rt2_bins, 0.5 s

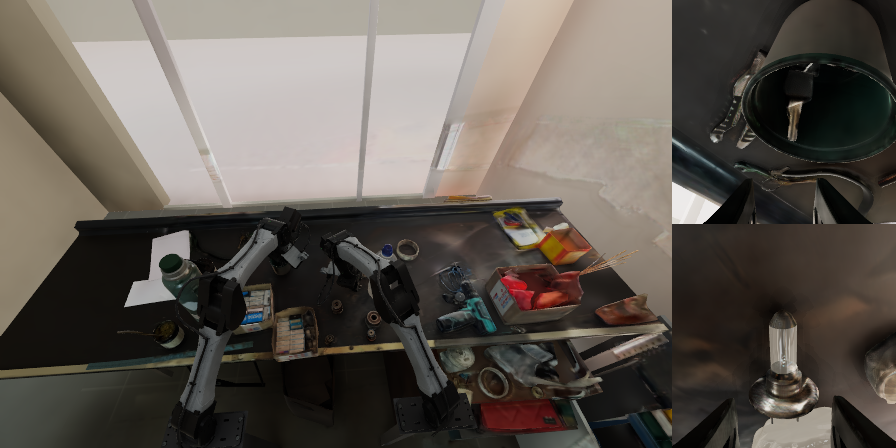R 399 -140 39, -2 -32 -95, 90 -42 12, 44. L 521 145 111, 43 25 -87, -78 59 -22, 29. Camera -91 -37 907, 67 -4 -74, -7 -100 0

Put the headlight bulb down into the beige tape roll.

0 129 127 120 128 128 128 141 128 128 128 128 128 128 178
